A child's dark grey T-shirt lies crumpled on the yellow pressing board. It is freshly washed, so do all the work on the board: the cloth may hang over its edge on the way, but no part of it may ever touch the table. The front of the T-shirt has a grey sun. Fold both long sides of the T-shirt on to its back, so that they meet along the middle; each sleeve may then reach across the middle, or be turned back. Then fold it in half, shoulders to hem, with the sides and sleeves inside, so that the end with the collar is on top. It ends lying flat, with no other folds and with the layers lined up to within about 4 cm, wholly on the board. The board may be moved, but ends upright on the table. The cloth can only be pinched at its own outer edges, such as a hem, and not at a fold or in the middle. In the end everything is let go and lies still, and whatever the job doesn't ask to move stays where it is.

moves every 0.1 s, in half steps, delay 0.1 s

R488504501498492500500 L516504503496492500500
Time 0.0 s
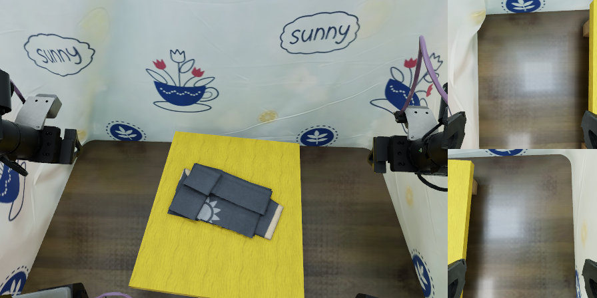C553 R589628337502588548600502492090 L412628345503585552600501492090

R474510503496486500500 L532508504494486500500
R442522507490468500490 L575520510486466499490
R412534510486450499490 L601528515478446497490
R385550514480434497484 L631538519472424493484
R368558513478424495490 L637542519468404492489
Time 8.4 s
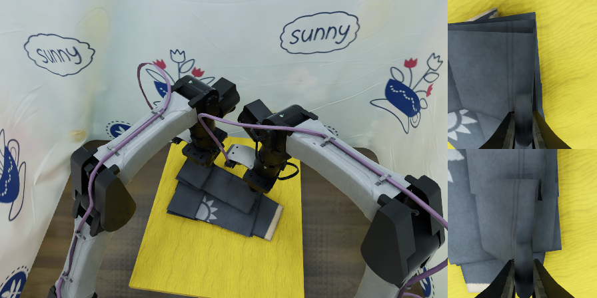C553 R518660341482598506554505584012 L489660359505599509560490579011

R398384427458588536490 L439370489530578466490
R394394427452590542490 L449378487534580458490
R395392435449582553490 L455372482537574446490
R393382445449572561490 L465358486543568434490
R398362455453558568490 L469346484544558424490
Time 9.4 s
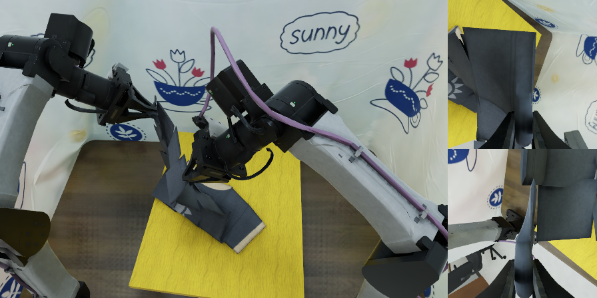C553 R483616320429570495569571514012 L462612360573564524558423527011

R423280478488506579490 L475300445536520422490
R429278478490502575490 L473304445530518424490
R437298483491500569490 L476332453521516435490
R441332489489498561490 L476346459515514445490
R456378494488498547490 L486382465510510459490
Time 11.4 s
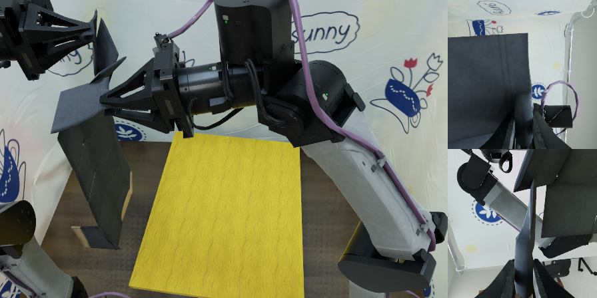C553 R465566315401514493514599501012 L452563350595508529508400501011

R500510502 L498508508
R500508502
R500508502
R500504502
R500504502
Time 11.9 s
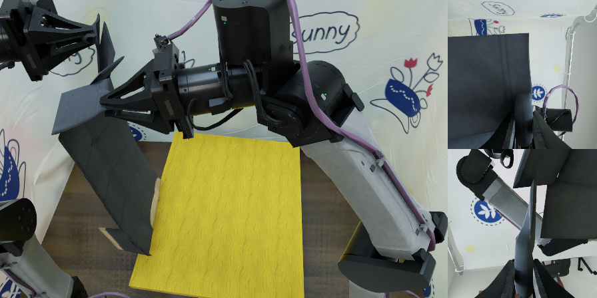C553 R465567315401515493515599500012 L452564351595508529507400504011

hold
hold
hold
hold
hold
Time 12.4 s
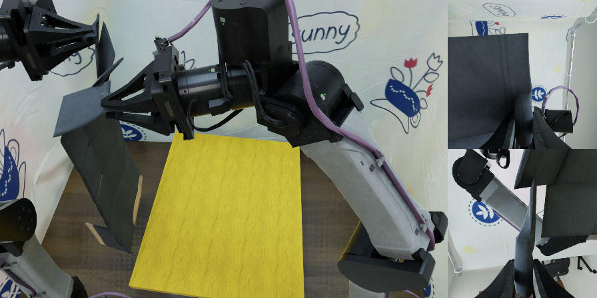C553 R464568315401516493516599499012 L451565352595509530508400504011

R502496500
hold
hold
hold
hold
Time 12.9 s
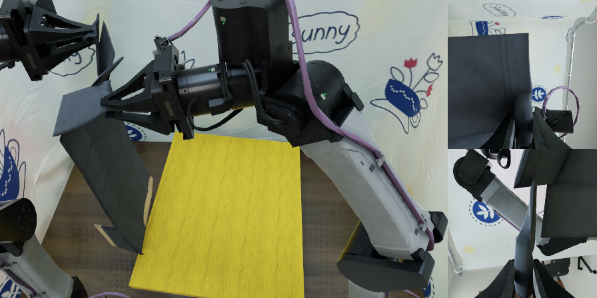C553 R464568315401515493515599500012 L451565352595509530508400504011

hold
hold
hold
hold
hold
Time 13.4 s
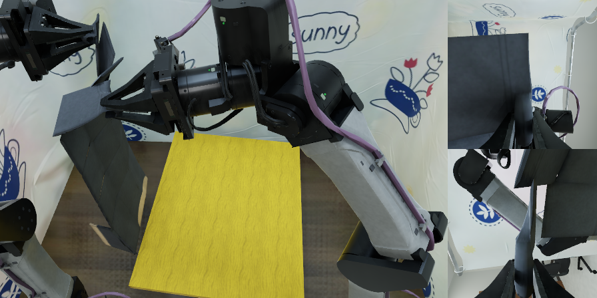C553 R464568315401515493515599500012 L451565352595509530508400504011

hold
hold
hold
hold
hold
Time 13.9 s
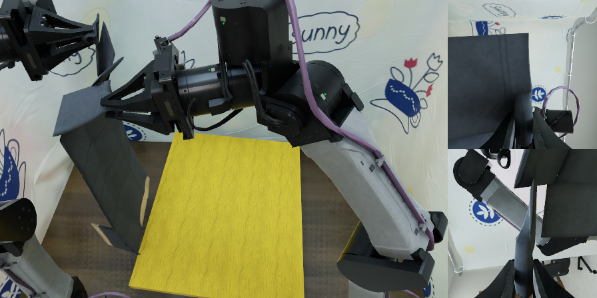C553 R464568315401515493516599500012 L451565352595509530508400504011

hold
hold
hold
hold
hold
